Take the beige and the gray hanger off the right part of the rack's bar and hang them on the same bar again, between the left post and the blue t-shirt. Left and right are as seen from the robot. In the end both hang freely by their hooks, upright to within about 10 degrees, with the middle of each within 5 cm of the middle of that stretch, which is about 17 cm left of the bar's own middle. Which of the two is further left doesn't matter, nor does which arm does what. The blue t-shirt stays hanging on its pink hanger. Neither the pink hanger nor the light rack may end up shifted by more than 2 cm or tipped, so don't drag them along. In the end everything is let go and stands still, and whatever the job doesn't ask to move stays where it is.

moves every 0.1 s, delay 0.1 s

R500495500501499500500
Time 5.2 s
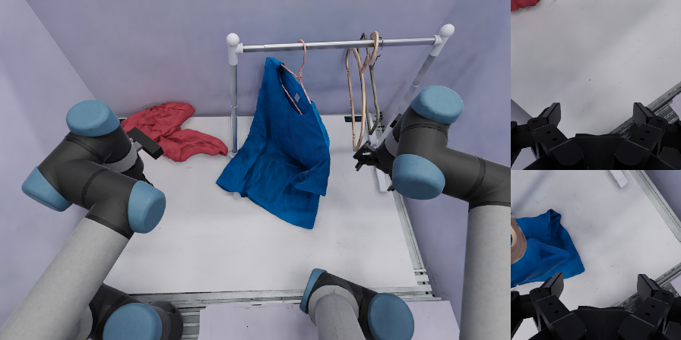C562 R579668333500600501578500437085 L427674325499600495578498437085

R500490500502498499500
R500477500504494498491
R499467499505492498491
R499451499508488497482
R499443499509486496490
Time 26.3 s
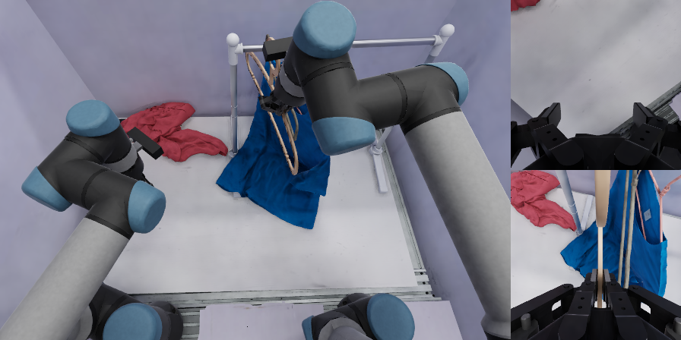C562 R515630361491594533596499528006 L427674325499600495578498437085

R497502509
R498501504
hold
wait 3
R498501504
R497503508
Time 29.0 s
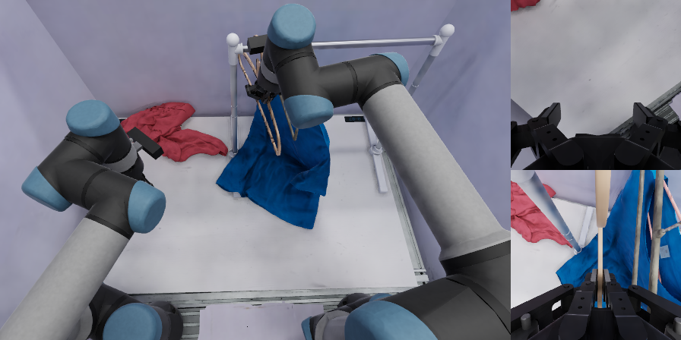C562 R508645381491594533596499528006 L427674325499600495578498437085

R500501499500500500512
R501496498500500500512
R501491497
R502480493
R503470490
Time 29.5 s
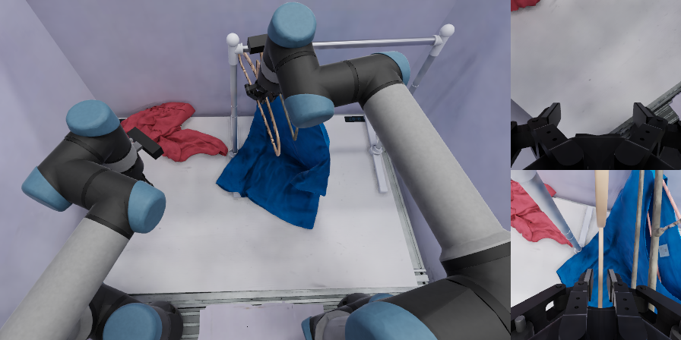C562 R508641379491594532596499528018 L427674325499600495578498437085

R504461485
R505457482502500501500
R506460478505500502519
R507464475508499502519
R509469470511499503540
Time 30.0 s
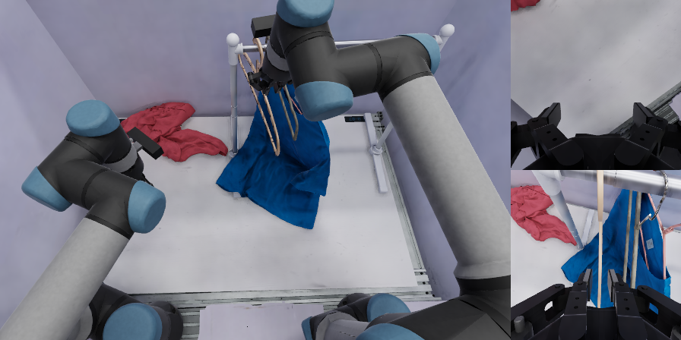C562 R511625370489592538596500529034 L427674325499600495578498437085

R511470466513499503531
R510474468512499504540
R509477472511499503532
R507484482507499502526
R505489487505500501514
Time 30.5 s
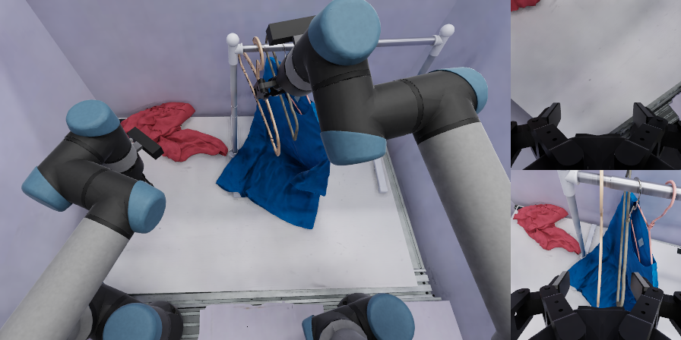C562 R515615359484584552595500531080 L427674325499600495578498437085

R503495495502500500505
R502498497
hold
hold
hold
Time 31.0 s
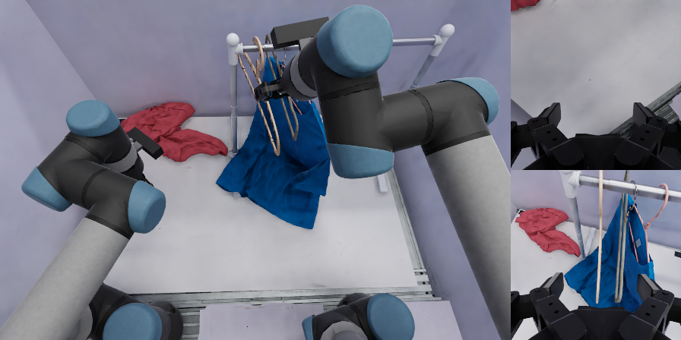C562 R515614357484583553595499531085 L427674325499600495578498437085

hold
hold
hold
hold
hold
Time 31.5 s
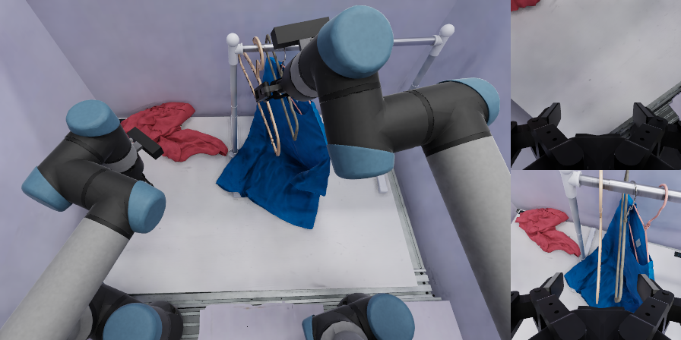C562 R515614357484583553595499531085 L427674325499600495578498437085

hold
hold
hold
hold
hold
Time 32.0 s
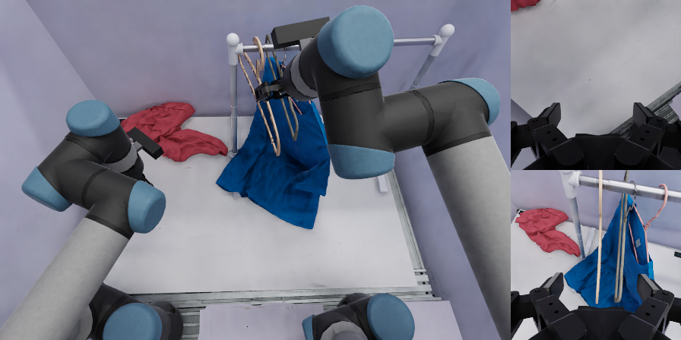C562 R515614357484583553595499531085 L427674325499600495578498437085

done
